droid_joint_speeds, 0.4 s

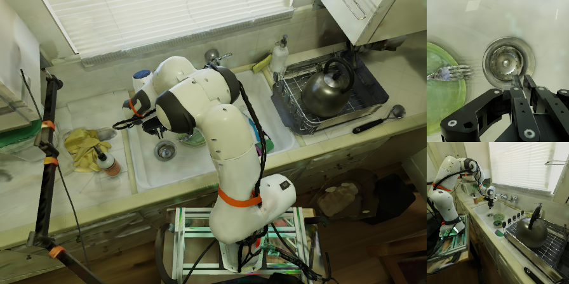R joints 31 41 7 -110 1 137 14, 428 356 -52, -23 -6 -97, -37 93 4, 11. Camera -174 107 1075, 45 0 -89, 0 -100 0

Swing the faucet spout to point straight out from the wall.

[0.00, -0.35, -0.08, 0.10, -0.09, -0.32, 0.04, 1.00]
